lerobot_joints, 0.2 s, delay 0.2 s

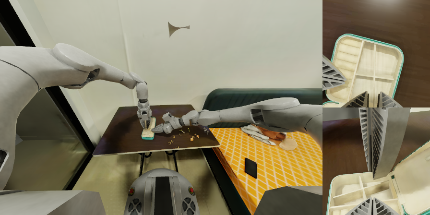R joints 8 -45 -115 -88 66 5 25, 398 74 44, 18 83 -53, 98 -21 0, 0. L joints -37 19 136 -64 -7 -43 -53, 416 129 61, 0 0 -100, -17 98 0, 11. Base. Camera -120 22 580, 85 -2 -52, -2 -100 1
{"right_j1.pos": 8.2, "right_j2.pos": -44.5, "right_j3.pos": -115.1, "right_j4.pos": -87.8, "right_j5.pos": 66.0, "right_j6.pos": 4.8, "right_j7.pos": 25.0, "right_grip.pos": 0, "left_j1.pos": -36.5, "left_j2.pos": 18.8, "left_j3.pos": 135.7, "left_j4.pos": -64.1, "left_j5.pos": -7.3, "left_j6.pos": -42.9, "left_j7.pos": -52.5, "left_grip.pos": 9, "forward.pos": 0.0, "left.pos": 0.0, "turn_left.pos": 0.0}

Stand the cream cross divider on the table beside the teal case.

{"right_j1.pos": 7.3, "right_j2.pos": -43.9, "right_j3.pos": -115.1, "right_j4.pos": -86.6, "right_j5.pos": 65.8, "right_j6.pos": 5.5, "right_j7.pos": 25.0, "right_grip.pos": 0, "left_j1.pos": -36.5, "left_j2.pos": 18.8, "left_j3.pos": 135.7, "left_j4.pos": -64.1, "left_j5.pos": -7.3, "left_j6.pos": -42.9, "left_j7.pos": -52.5, "left_grip.pos": 10, "forward.pos": -0.2, "left.pos": -0.2, "turn_left.pos": 0.0}
